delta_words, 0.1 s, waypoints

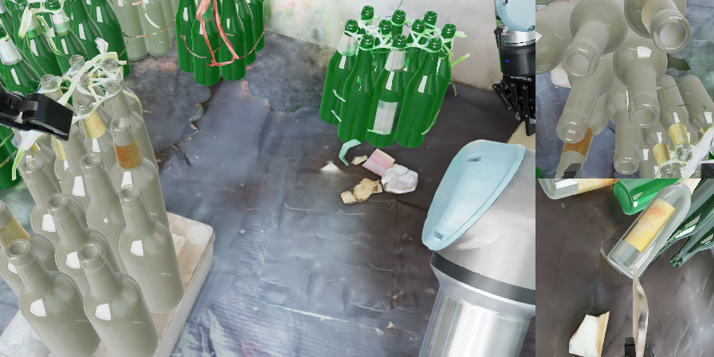R 491 630 654, 33 88 -34, 40 -46 -80, 7. L -277 424 427, 9 87 49, -99 2 14, 87. Camera 850, 1 77 64, 100 -2 0

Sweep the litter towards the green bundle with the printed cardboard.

R down 25 tipaway 1 close 7 L open 1
